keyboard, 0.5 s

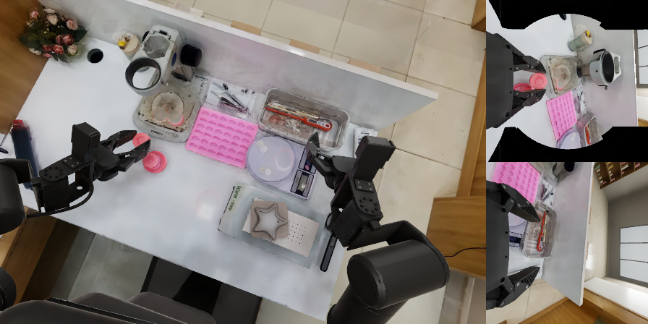R 235 596 166, 13 60 79, 99 1 -16, 108. L -284 681 178, 39 70 60, 83 1 -56, 44. Camera 780, 0 99 17, 100 0 0

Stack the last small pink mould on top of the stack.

L> d11 f21 s35 x9
